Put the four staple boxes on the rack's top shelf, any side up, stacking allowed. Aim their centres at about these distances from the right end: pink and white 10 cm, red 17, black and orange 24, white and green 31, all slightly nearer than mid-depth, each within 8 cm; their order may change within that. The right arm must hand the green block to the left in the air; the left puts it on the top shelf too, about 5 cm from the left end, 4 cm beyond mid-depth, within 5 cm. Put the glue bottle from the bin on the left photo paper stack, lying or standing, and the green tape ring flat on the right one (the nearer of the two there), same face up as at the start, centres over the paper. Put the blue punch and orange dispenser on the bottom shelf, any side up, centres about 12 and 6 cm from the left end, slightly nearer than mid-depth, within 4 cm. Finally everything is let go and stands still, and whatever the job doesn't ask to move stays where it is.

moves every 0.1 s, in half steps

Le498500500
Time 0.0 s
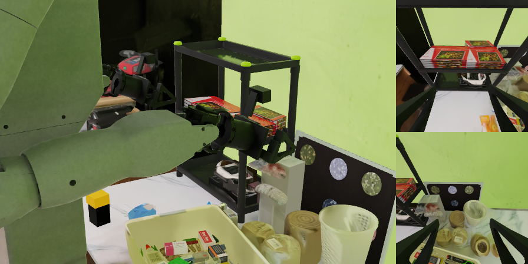C519 R542595502578535552555502417089e407586418 L477598601579537548552499415089e346586511

L502502498e494498505
L501508494504502500500e487496509
L499514490506502499500e477494514
L499518484508504499500e468492519
L494528480508504499500e462488523
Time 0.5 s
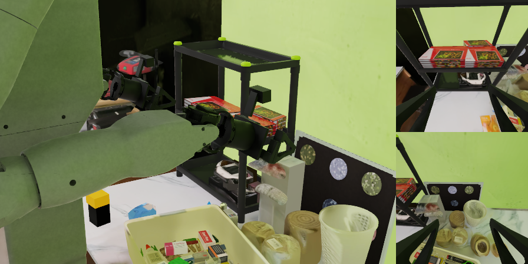C519 R542595502578535552555502417089e407586418 L477599599580535549551502414089e342585513

L492532477508506499500e456486528
L490536473508506499500e453484532
L485538469508506497500e449480537
L481542466508506497500e445476539
L475548462508506499500e443474541
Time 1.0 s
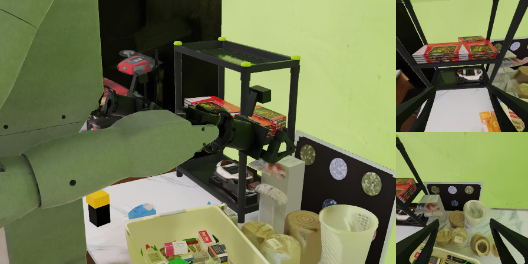C519 R542595502578535552555502417089e407586418 L474608591583530547547506412089e330580521

L468550459506508499500e444470543
L462552455506508497500e442466545
L452554456504506498500e442462549
L446558455502506500500e442460551
L438556455502506500500e444458553
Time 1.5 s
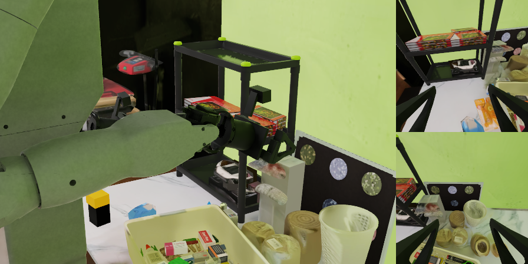C519 R542595502578535552555502417089e407586418 L464619579586526544543507410089e317572531

L432554456502506498500e448456553
L426554456e450454553
L420552459498504500500e455452554
L416548461e457452554
L413544468498504500500e460452552
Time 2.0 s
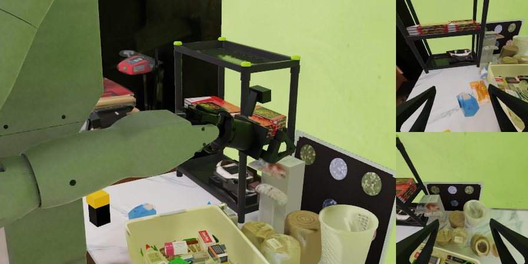C519 R542595502578535552555502417089e407586418 L447631568588525541541505409089e306561543

L413542470496504500500e466454551
L411536474496502502500e470454549
L414532478496500502500e474456546
L418528481496500502500e478460542
L422526485496500502500e481464540
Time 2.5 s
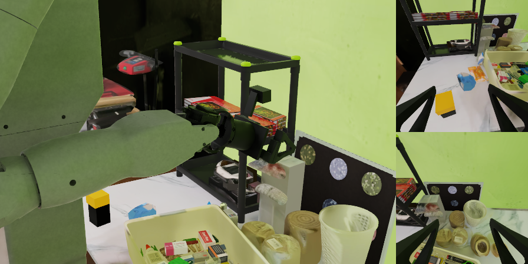C519 R542595502578535552555502417089e407586418 L427639561588528539540502409089e299551553

L431520492496500502500e485468535
L439516493e489472531
L451512496e492478525
L464508497498500500500e494484519
L478504500e497490510
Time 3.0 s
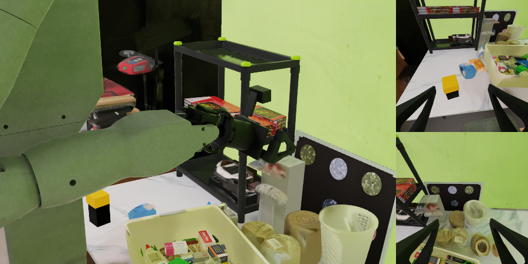C519 R542595502578535552555502417089e407586418 L415642560587530539540500409089e297546558

L490502501e499494506
L496502502
hold
hold
hold
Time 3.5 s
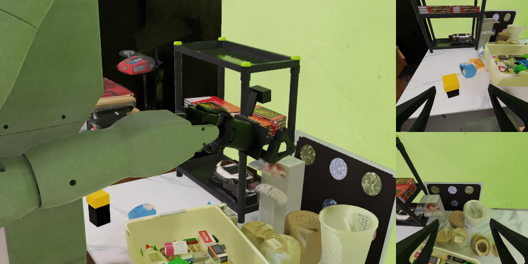C519 R542595502578535552555502417089e407586418 L414642559587530539541500409089e297546558

hold
hold
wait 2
L514522519505488493494
L527544536509474485494
L540560543512466481489
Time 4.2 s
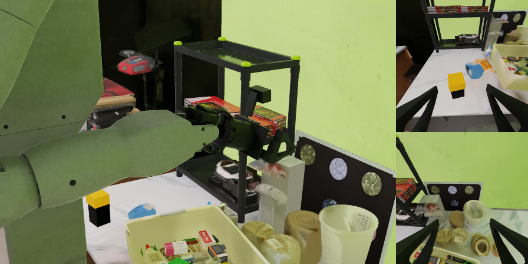C519 R542595502578535552555502417089e407586418 L415648564584524548550501413081e300552553

L548556540512464479493e566600406
L550566546513468483493e579598415
L553576550509474485500e589596420
L548564542505484492500e575572443
L541550529502494496500e559552465
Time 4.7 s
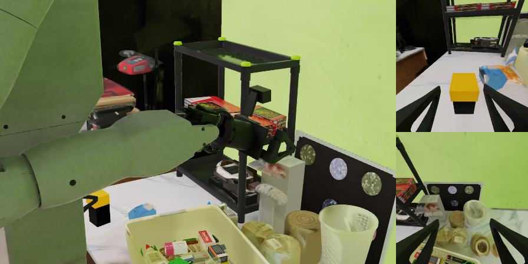C519 R542595502578535552555502417089e407586418 L424663574575512565566501425073e315571536

L529534515
L517526515
L511522511
L511516509
L512510505e515512485
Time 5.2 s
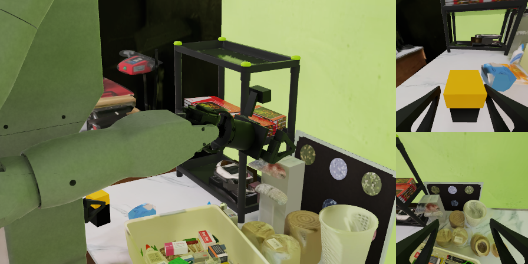C519 R542595502578535552555502417089e407586418 L428668577575511565566501424073e321576535

L512508501e514510481
L506504499
L502502496
L500502498500500500467
L500502498500500500467
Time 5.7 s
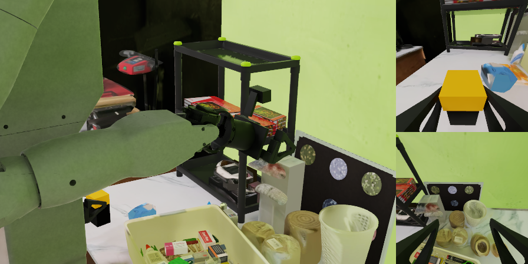C519 R542595502578535552555502417089e407586418 L429669578575511566566501425055e323577533

L500500498500500500480
L502500498500500500491
L502500498500500500491
L502500498500500500491
L500490498
L500478500
L500454500
L496438502
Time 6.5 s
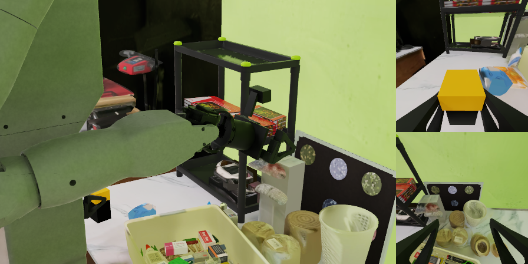C519 R542595502578535552555502417089e407586418 L430664577574511566566500425050e320575533

L494426503
L494424501
L496452498
L496480500
hold
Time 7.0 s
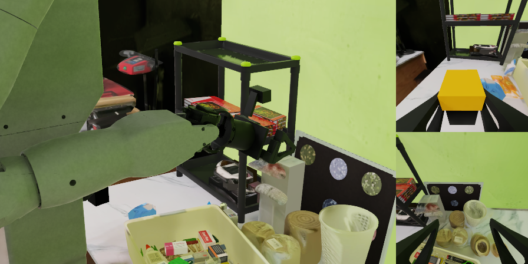C519 R542595502578535552555502417089e407586418 L429652577575511565566500425050e313569535

hold
hold
L516500517502496500490
L531498529502494500490
L567492558502490498490
L593488578502486498490
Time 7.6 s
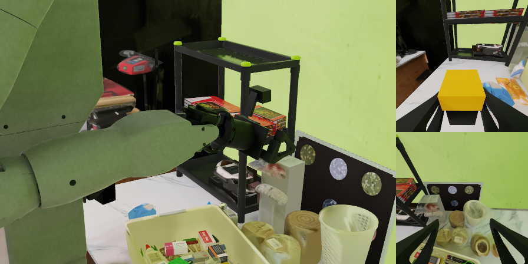C519 R542595502578535552555502417089e407586418 L435653583572512569569502428050e318573535

L610484591504482496490
L613484592503482494490
L612486586501484494490
L608490587502484496490e604554501
L608486589502484496490e612550500
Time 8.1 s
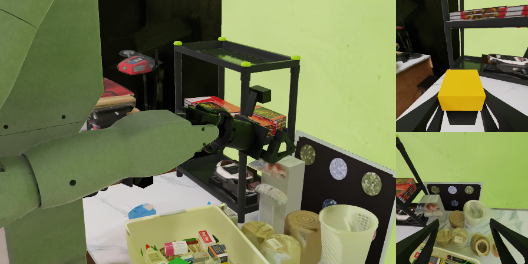C519 R542595502578535552555502417089e407586418 L460651606561509579579501439050e340586538

L612486584502482496490
L611486579502484496490
L610488583502484496490
L593486576502486498490
L580486567502488498490
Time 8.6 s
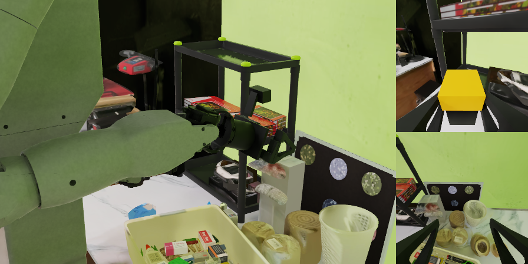C519 R542595502578535552555502417089e407586418 L483649624551507586586501449050e366594541

L556490543502492498490e574510501
L536494525e551506491
L516500505
L507506493
L502502496
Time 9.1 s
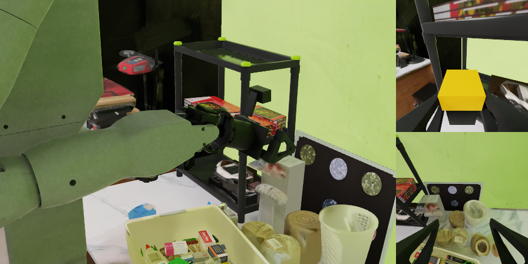C519 R542595502578535552555502417089e407586418 L489648629548506588588500452050e377595542

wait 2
L516508523508500495490
L532514547513500493490
L537512557511500493490
L545500560513500489490
L548504562515500489490
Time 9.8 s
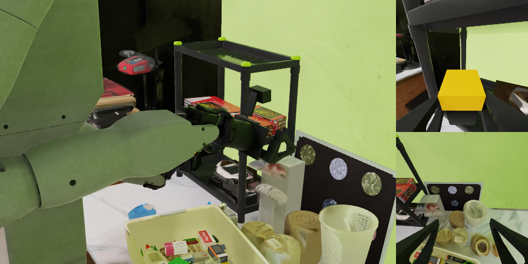C519 R542595502578535552555502417089e407586418 L495653639548495587587500452050e389594548

L539512553511500493490
L536516549506500495490
L537522551
L537526551
L534514547
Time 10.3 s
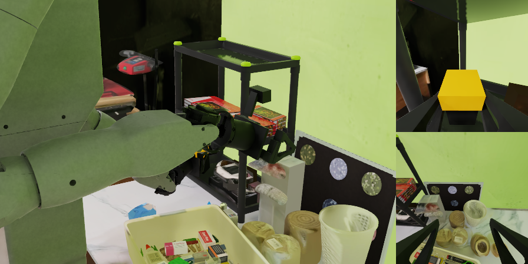C519 R542595502578535552555502417089e407586418 L502660650549492587587501451050e411589557

L529504538498498498490
L525500532494498501490
L520500526494500501490
L512506523494498503490
L508506519494496503490
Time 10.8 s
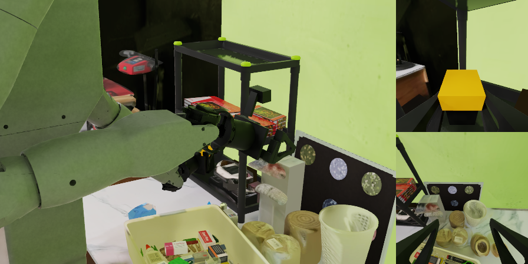C519 R542595502578535552555502417089e407586418 L506662657549496587587501451050e424583563

L512496517
L513500513490500503490
L509504511485500507490
L503508508483500510490
L489516511485498509490
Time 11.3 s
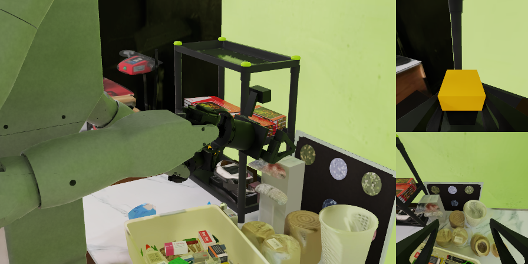C519 R542595502578535552555502417089e407586418 L510663659549508587587500450050e421584563

L489510509490498505521
L494504505496498502521
L494504503498498500516
L494504503
L496502502
